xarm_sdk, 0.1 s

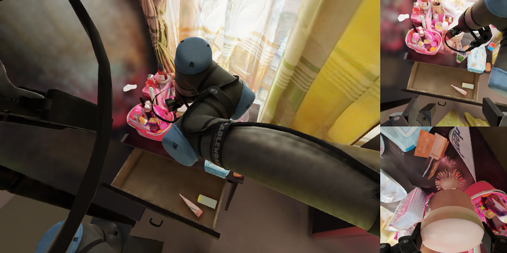R 479 155 220, 33 24 -91, -59 80 0, 78. L 174 211 512, 42 -1 -91, -2 -100 0, 88. Camera 57 11 696, 56 18 -81, 18 -98 -10
right.set_servo_cartesian([479.2, 155.2, 220.3, -180.0, 23.9, -143.6])
right.set_gripper_position(758)
left.set_servo_cartesian([173.9, 210.7, 512.0, 179.8, -25.1, -1.1])
left.set_gripper_position(850)

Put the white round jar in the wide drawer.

right.set_servo_cartesian([475.3, 160.8, 226.5, -179.9, 23.7, -142.3])
right.set_gripper_position(372)
left.set_servo_cartesian([173.8, 210.8, 512.0, 179.8, -25.1, -1.2])
